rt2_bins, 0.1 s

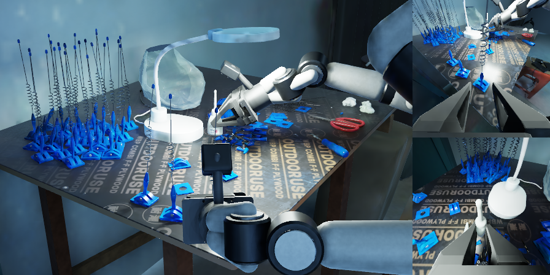R 515 36 69, 64 56 -53, 66 -75 -1, 15. L 256 315 70, 69 -63 -35, -67 -74 1, 41. Camera -210 805 486, 64 -65 -40, -71 -70 -1

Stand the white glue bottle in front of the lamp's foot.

0 130 133 125 129 128 129 228 128 128 128 128 128 128 135
